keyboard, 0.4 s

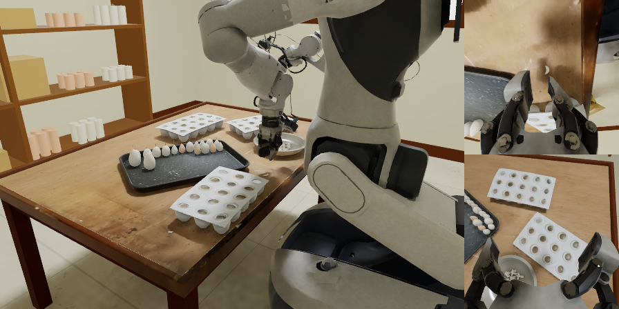R 114 259 1421, -77 54 34, 40 0 92, 126. L 123 452 1038, -1 100 0, 65 0 -76, 23. Camera 509, 0 39 92, 100 0 0

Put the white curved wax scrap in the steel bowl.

L> a6 f1 s13 e2 x1
